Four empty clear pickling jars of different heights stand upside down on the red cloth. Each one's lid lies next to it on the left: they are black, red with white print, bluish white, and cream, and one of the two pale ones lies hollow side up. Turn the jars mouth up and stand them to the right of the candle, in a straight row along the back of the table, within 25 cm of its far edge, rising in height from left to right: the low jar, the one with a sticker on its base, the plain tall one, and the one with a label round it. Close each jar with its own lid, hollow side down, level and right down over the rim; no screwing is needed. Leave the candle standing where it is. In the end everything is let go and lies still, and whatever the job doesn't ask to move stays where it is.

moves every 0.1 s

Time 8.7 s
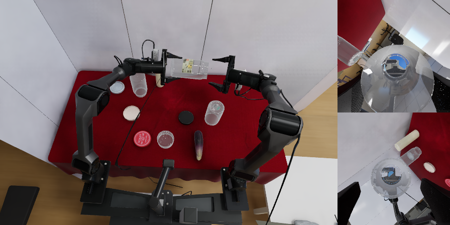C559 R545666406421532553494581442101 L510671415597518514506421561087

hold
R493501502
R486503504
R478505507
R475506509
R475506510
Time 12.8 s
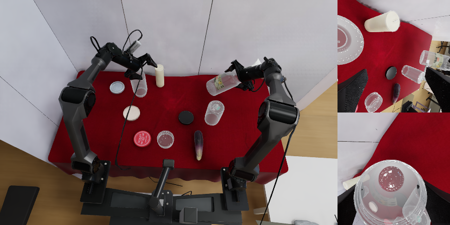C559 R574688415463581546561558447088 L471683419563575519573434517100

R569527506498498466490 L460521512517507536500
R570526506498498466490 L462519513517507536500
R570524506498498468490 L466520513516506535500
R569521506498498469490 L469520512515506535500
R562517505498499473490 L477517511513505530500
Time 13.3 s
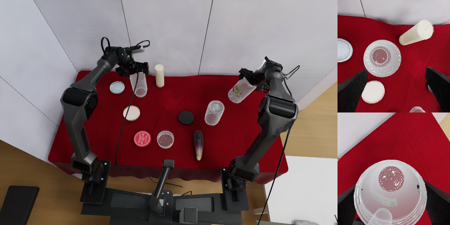C559 R599700416498592540583524449088 L457692423526591532597474495100

R555513504499499476490 L483513510512504525500
R543508503500500481490 L490511509510502517500
R534505503501500485490 L495511508508501511500
R523501502502500491490 L498507506505501506500
R514500501502501495490 L500504505503500503500
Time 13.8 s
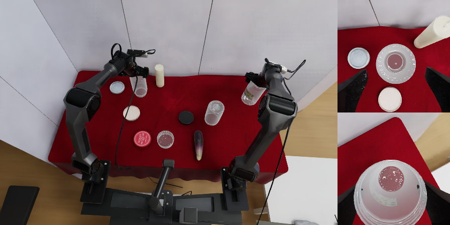C559 R614704416519591538587502451088 L453696425506591542599499489100

R509500500 L501503503
R507501499 L501503503
R506501498 L501503503
R506501498 L501503503
R505501498 L501503503
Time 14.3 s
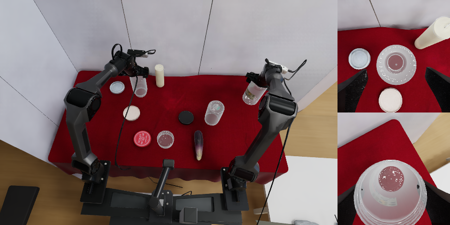C559 R615704416521590539587501451088 L453696426505590543599500489100

R504500499 L501502502
hold
hold
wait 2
R500504500 L499508501
R500510500 L499515504
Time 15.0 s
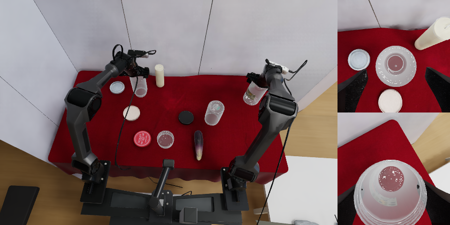C559 R616704416521590539587501450088 L453697426505590543599500489100

R500514500 L499523506
R500517500 L498528508
R500516500 L497528508
R500514501 L497526508
R500509501 L497520507
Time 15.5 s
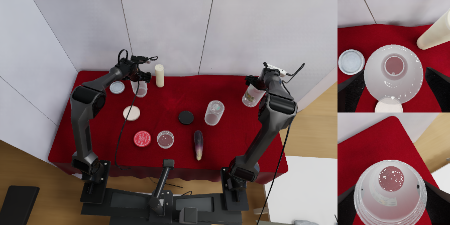C559 R616709416521590539587501450088 L454708428505590542599500488100

R500505500 L496515506
R500504499 L496507504
R500505499 L496502503
R500505499 L496500502
R500504499 L496499502
R500504499 L496499502
R500504499 L496499502
R500504499 L496499501
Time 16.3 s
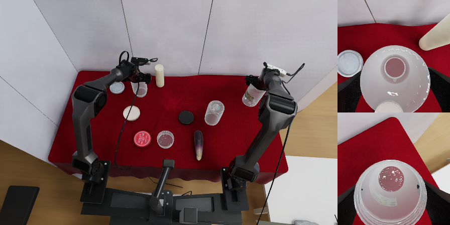C559 R616709416522589540587501450088 L454712429505590543599500489100

R500504499 L498499501
R500503499
R500503499
R499503499
R500503499
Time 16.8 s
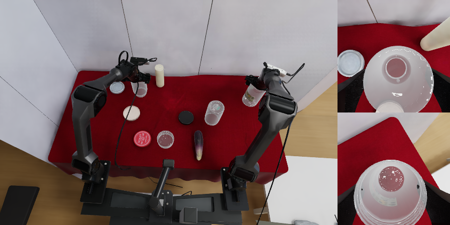C559 R616709416522589540587501450088 L453712429505590543599500489100

R500503499
R500503499500500500514 L500500500500500500472
R500502499500500500513 L500500500500500500472
R499502499500500500509 L500500500500500500484
R499494501 L500500500500500500489
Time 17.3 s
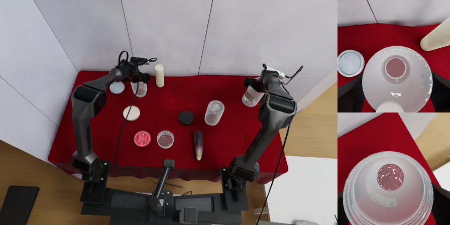C559 R616713415521590537587501450098 L453712430505590543599500489084

R500490503 L500500500500500500489
R500490503 L500500500500500500489
R498482501 L499492500
R496474498 L499484500500500499490
R496461493500500501500 L502481499498498493490
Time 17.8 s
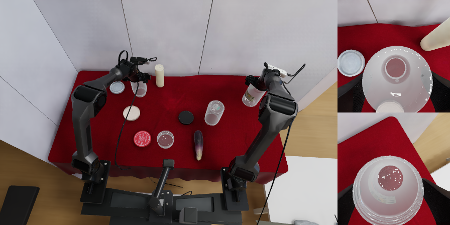C559 R616709415522589539586501450098 L453711430504590543599500490084

R495452489 L506478498496497487490
R485451489501501513500 L514477495493496479490
R476454489503501524500 L520476493491495474490
R460460490505501534500 L527474490490494470490
R451464489506501538500 L532472489489494468490
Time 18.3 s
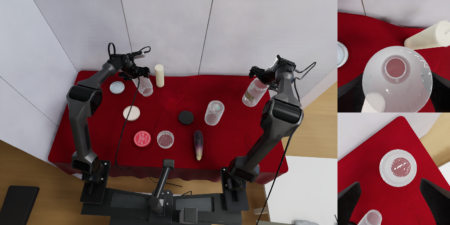C559 R609690411501590543582523448098 L458704428528590533595470501084

R439466491506501539500 L535470488489494467490
R433467492505501539500 L537469488489494466490
R426471492503500539500 L538467488488494466490
R422474491501499539500 L539466489488494465490
R421475492499499540500 L541464489488494465490
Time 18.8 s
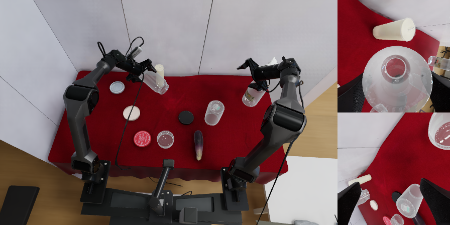C559 R583678409460576551557564448098 L472694424563575523572433520084

R419475493498499540500 L541463489488494465490
R418476494496499540500 L543464487487495466490
R417476494495498540500 L544463487486496466490
R420477495493497539500 L543462487486496467490
R422477496493497538500 L544462487486496467490
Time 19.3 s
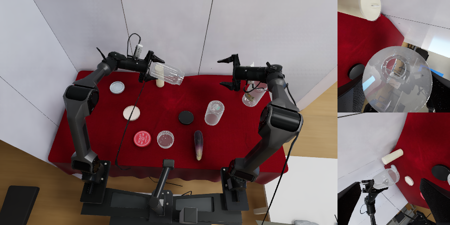C559 R553671409428549549518582445098 L487681421587545521534415540084

R432481497493497534500 L539467489488497471490
R441486499493497531500 L534470491489498474490
R455492501495497521500 L526476492492499480490
R464496503498497513500 L520481493494500484490
R478498502500498506500 L514487493497501490490
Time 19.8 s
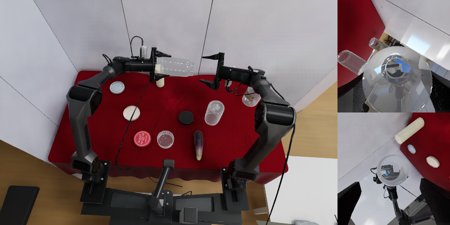C559 R534667410416528546494580441098 L497673420594524523509416553084

R488499501500499503500 L509492493499502494490
R495500501 L506495493500502496490
R496500500 L505496494500502497490
R496499500 L505496494500502497490
R496499500 L505495494500503497490
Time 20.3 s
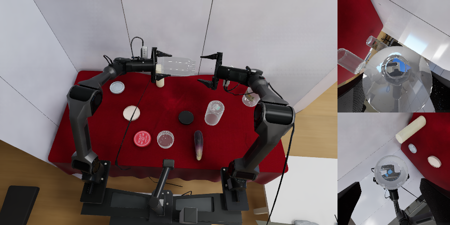C559 R532667411415527546494580441098 L498672419595521523505416554084

R496500500 L505496494500502498490
R497499499 L503497495
R498499499 L502499498
R499499498
R499499498 L499498500
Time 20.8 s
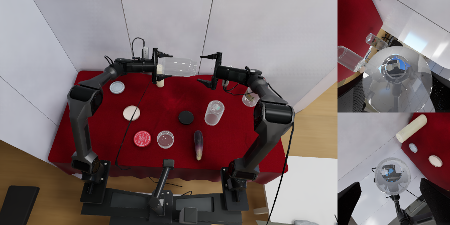C559 R531667411415526546493580441098 L499671418596520521505416554084

L499498500
hold
hold
hold
R493503501499500501500
R487506502
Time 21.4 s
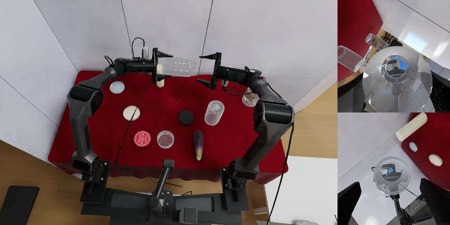C559 R530667411414525544493580440098 L499671418596520521505416554084

R478508506
R473508510
R473507512
R475504513
R481500513501503499500
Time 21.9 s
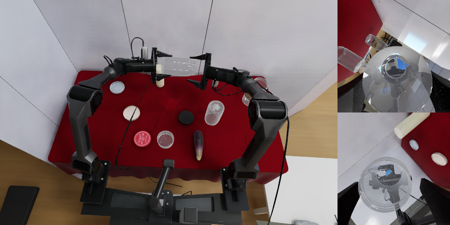C559 R519670413414525544492579439099 L498671419596520522505416554084

R483501510 L503499498
R491500508 L503499498
R497499507 L502499499
R501498506
R502497506
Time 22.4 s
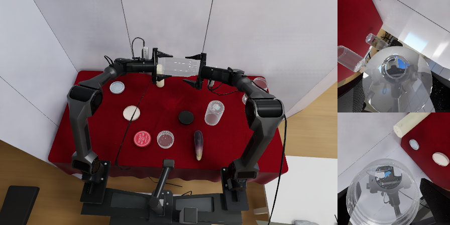C559 R515671414414526543493579439099 L499671418596520521505416554084

R502497506
R502497506
R502498505
R501499503
hold
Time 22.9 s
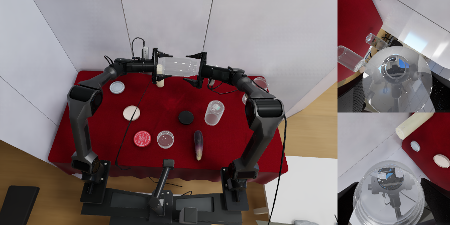C559 R516670416415526545492579440099 L499671418596520521505416554084

hold
hold
hold
R500500500500500500472
R500500500500500500472
R500500500500500500484
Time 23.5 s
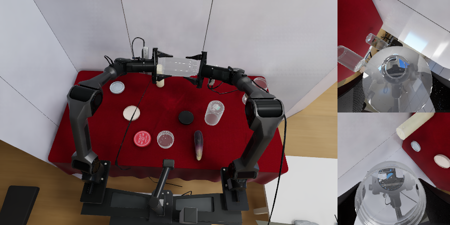C559 R516670416415526545492579440085 L499671418596520521505416554084

R500501499500500500488
R500501499500500500488
R500501499500500500488
L500500500500500500517
L500500500500500500517
L500500500500500500512
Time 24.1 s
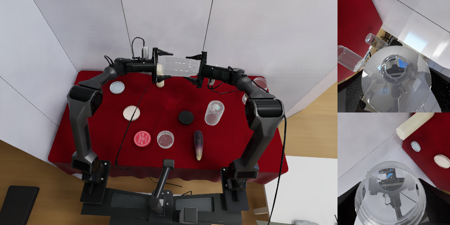C559 R516670416415526545492579440084 L499671418596520521505416554099

hold
hold
hold
hold
R508500501 L489501500
R517501502 L479500500
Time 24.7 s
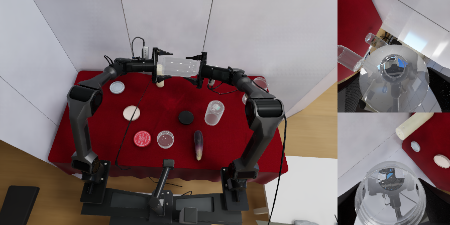C559 R516670416415526546492579440084 L499670418596519521505416554100

R524503502500499496490 L470500497503503503500
R528506501501498491490 L464502496505505507500
R530512500501497484490 L475506485510511516500
R532516500502496478490 L487505476516516523500
R535517501503495473490 L498507465519519528500
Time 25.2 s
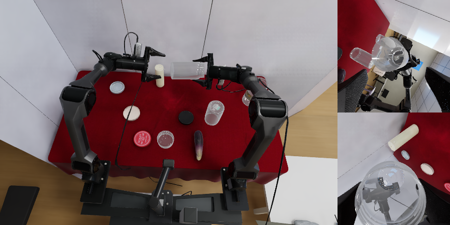C559 R527676416419540543507579439084 L489669414594531513524412541100

R538518502504495470490 L504511458520521530500
R541519503504496469490 L506518453520521530500
R544520504504497468490 L506523451520522530500
R544520505504497468490 L505531449520522529500
R544520506504497467490 L504537449520522529500
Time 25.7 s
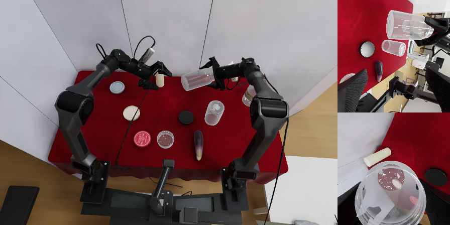C559 R541686414438570536544569443084 L491674393578563498563423503100

R546520508504497467490 L503543449520522529500
R547521509504497467490 L502545453520522528500
R546522509504497467490 L502550454519523527500
R545523510503497467490 L501552455519523526500
R545523511503497467490 L500556456518524526500
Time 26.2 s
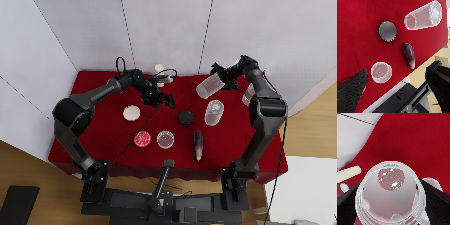C559 R558696415471590533573543447084 L493692370548587495580454461100

R545523512503497468490 L499558458518524525500
R544521513503497469490 L499560461517523524500
R542520513503497471490 L498562463516523522500
R537517513503498475490 L498559470513521519500
R532515512503498479490 L497555475511518517500
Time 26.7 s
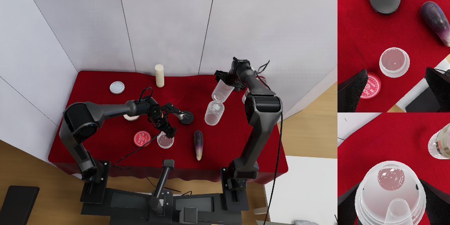C559 R573706417505595532587512452084 L492714353519598502569488429100

R525511510502498484490 L498544486508513512500
R520508508502498487490 L499535494506509508500
R512504506502499492490 L499523500504505504500
R507501505503500495490 L499514501503502502500
R504499505502500498490 L499509501
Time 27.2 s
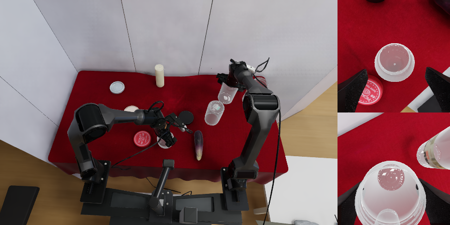C559 R579709418516594532589501454084 L492723350512599507563498422100

R503498505 L499507501
R503498505 L499507501
R503497505 L498507501
R502497505 L498506501
R502497504 L499504500
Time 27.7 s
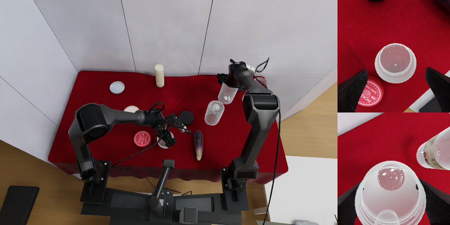C559 R579709418516593532589500454084 L491724350511599508562499422100

R502497504
R501498502
R501498501
hold
hold
R502507502 L500508501
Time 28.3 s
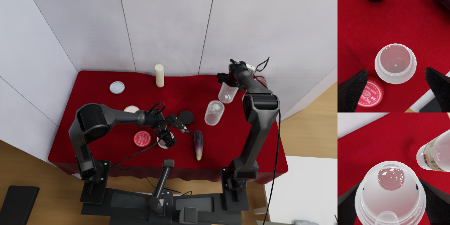C559 R579709419517593533589500454084 L492725350511599508562499422100

R503515503 L501516502
R502519503 L501524502
R501519500 L501527503
R501514497 L502523503
R502510496 L502519504
